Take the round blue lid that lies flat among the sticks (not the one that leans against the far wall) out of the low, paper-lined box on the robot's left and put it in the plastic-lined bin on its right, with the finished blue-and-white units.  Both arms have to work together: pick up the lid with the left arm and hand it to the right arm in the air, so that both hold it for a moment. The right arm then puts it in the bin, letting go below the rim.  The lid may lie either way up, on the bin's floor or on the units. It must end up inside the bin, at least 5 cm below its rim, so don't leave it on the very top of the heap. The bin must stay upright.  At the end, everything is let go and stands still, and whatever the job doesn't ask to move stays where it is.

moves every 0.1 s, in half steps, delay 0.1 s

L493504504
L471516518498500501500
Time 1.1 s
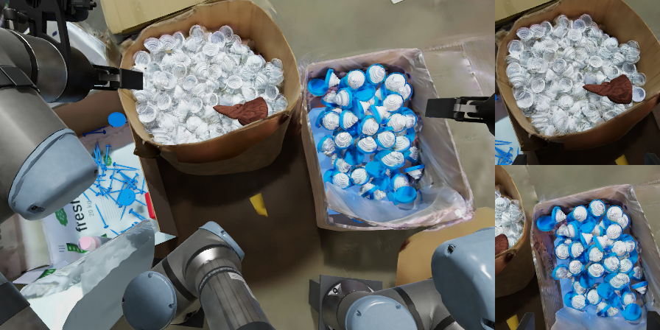C573 R578619305504588547600500491087 L434616322506587548599500489088

L439536538495500503500
L398564560491500505500
L356598579486500508500
L317634591482500510500
L349614574486500508500
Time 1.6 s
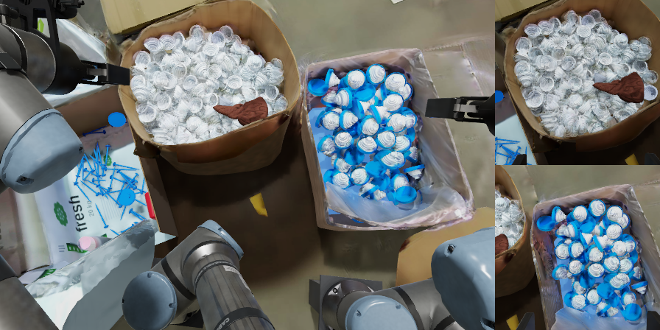C573 R578619305504588547600500491087 L420625330503589545599501489088

L326644575482500508500
L306678570480502509500
L342648553483502507500
L317690548481502506500
L303728535477504508500
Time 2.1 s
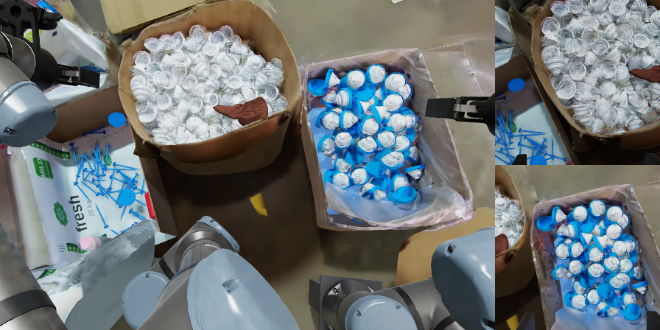C573 R578619305504588547600500491087 L394647340500593536599505488088

L341690526482502505500
L328730510478504505500
L376674502484502504500
L363718486480504504500
L355760468477504504500
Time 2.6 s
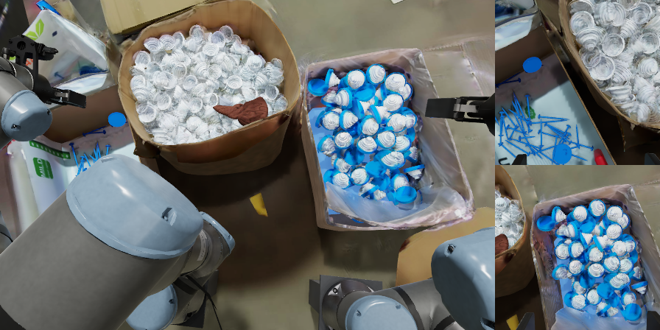C573 R578619305504588547600500491087 L370678343498596526599506486088

L384716468480504502500
L385750449478506501500
L421684456484504500500
L421716439481506499500
L427740421479506500500
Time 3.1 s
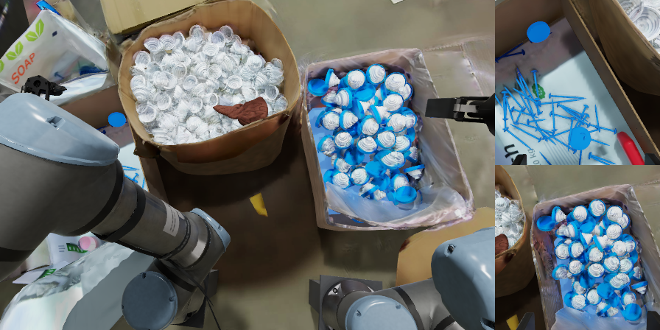C573 R578619305504588547600500491087 L352712338497599516598506483088

L445698432484504500500
L453714419481506499500
L466712409482506496500
L477714401482506496500
L489700401482506496500
